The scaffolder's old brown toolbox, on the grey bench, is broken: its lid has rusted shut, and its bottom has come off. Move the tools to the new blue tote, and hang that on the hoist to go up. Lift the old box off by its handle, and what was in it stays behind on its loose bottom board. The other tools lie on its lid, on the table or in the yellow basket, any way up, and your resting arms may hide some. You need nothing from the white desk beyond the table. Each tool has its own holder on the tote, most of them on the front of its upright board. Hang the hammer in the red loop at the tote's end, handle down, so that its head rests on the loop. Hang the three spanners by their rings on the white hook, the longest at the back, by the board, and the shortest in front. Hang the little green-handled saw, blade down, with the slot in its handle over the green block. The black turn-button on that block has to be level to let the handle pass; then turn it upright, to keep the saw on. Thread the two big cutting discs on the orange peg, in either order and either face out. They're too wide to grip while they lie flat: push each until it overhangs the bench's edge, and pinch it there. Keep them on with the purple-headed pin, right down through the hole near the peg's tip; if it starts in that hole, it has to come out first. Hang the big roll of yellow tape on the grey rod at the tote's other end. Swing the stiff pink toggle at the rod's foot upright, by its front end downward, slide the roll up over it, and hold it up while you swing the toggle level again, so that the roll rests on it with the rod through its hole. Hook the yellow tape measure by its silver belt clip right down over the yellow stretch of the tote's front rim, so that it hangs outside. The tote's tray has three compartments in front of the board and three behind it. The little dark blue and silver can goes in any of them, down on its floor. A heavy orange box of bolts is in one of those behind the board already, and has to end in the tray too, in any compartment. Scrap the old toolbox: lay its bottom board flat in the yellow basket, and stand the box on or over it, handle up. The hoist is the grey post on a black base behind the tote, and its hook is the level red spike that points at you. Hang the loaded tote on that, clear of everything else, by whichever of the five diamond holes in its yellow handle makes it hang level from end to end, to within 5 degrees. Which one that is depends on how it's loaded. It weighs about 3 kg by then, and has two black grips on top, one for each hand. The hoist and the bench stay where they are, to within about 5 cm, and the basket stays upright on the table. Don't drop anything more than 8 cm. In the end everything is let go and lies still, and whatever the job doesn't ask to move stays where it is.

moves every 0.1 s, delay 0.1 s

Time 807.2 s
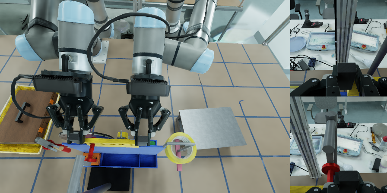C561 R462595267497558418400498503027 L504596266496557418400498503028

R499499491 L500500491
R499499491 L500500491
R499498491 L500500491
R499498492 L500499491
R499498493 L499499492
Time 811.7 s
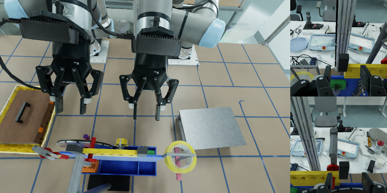C561 R463576280495557418400496503050 L506580277495557418400495503050

R500505496 L499499502
R500504496 L499499502
R500504496 L499499502
R500504496 L499499502
R500503497 L499499501
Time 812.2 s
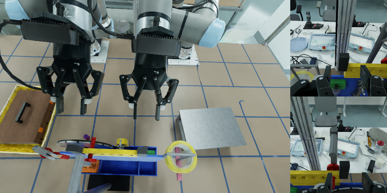C561 R463577280495557418400496503050 L506580277495557418400495503050

R499502498
R499501498
hold
hold
hold
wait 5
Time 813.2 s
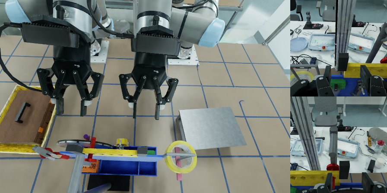C561 R463577279495557418400496503050 L506580278495557418400495503050

hold
hold
hold
hold
hold
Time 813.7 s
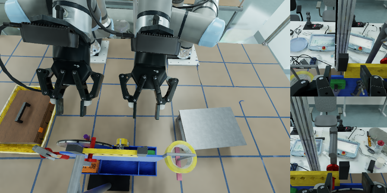C561 R463577279495557418400496503050 L505580278495557418400495503050

hold
hold
hold
hold
hold
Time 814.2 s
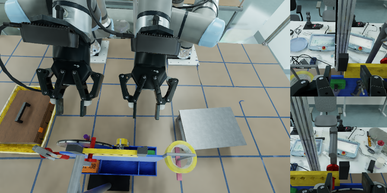C561 R463577279495557418400496503050 L505580278495557418400495503050

done
